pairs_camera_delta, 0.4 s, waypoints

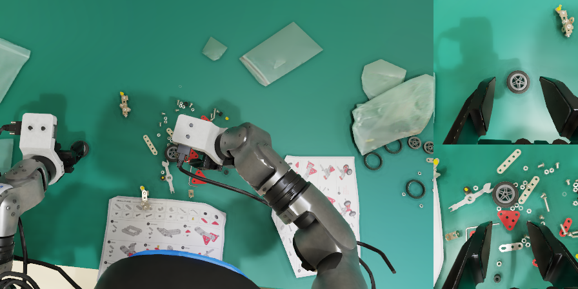R -41 15 708, -56 11 82, 25 -93 29, 38. L -283 0 694, 3 -38 92, 100 4 -1, 49. Camera 723, 0 -28 -96

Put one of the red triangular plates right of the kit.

R: position x=+0 y=-2 z=+0 rotation rx=+0.0 ry=-0.2 rz=+0.3 grip=+1 | L: position x=+0 y=+0 z=+0 rotation rx=-0.1 ry=+0.0 rz=+0.0
